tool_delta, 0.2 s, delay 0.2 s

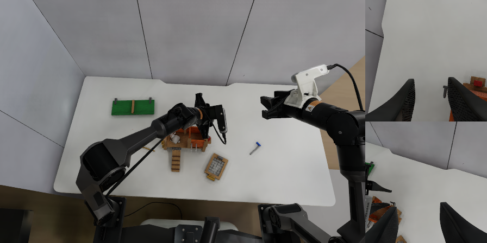R 258 539 323, -35 65 67, 91 8 40, 41. L 111 758 371, 48 79 39, 16 36 -92, 34. Camera 968, 1 91 42, 100 -1 0

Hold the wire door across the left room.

R500496498501500500501 L503556535478492518501
